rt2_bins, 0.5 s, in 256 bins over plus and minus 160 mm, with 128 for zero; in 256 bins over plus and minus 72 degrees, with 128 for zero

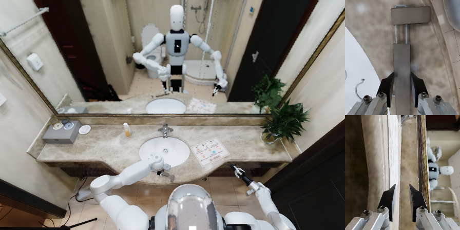R 495 -426 41, 81 59 -5, 5 2 100, 23. L 433 141 19, 12 -11 -99, -93 34 -15, 29. Camera -86 67 1302, 67 0 -74, 1 -100 1

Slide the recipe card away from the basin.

0 173 225 134 116 148 120 195 134 133 153 123 130 131 140
